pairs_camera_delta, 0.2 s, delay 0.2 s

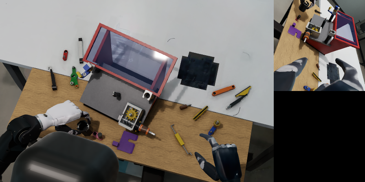R 180 159 1106, -59 -36 72, 17 -93 -33, 53, tips 3 83 170, 1 151 182, -12 97 120, -32 101 120, -51 103 119. L -180 125 1292, 40 55 73, 68 -72 16, 38, tips -14 105 157, -14 164 162, 5 116 106, 20 117 104, 41 119 105. Camera 1315, 0 -41 -91

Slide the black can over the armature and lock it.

R: position x=-47 y=-32 z=-4 rotation rx=+1.6 ry=-8.5 rz=-6.3 grip=+5 thumb thumb_x=+0 thumb_y=+0 thumb_z=+0 index index_x=+0 index_y=-1 index_z=+0 | L: position x=+36 y=+3 z=-30 rotation rx=-1.2 ry=+11.1 rz=-1.4 grip=-38 thumb thumb_x=+0 thumb_y=+0 thumb_z=+0
